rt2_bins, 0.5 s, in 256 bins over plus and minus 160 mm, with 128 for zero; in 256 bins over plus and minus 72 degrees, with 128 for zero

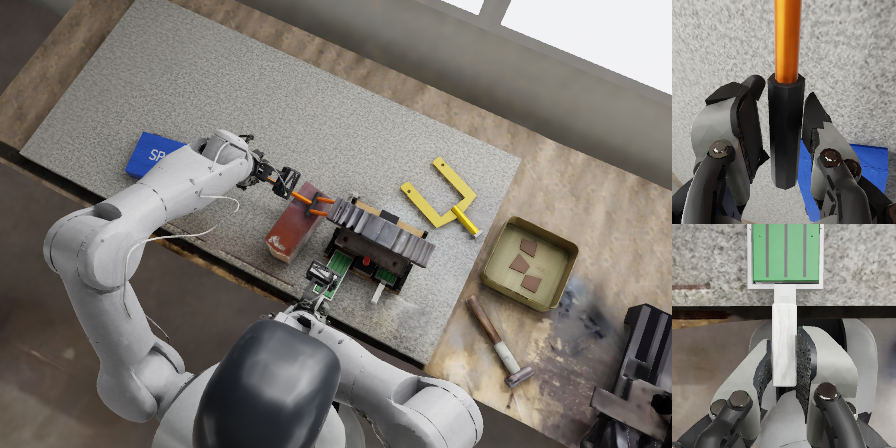R 276 41 84, 40 7 -91, -1 -100 -9, 15. L 501 314 102, 31 0 -95, -95 2 -31, 22. Camera 156 -79 1262, 26 14 -96, 46 -89 0

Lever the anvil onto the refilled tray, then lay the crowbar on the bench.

0 140 130 117 121 121 130 255 128 128 128 128 128 128 255
